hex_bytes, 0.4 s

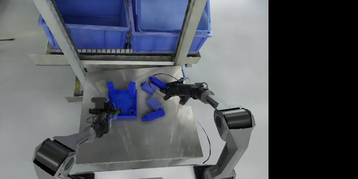R 157 824 475, -54 69 48, 67 0 75, 30. L -159 820 376, 0 59 80, -100 0 1, 6. Camera 849, -2 87 49, 100 2 0

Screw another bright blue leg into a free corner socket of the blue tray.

A7E6DD5ED7E38F560CFFF800800800800800800FFF
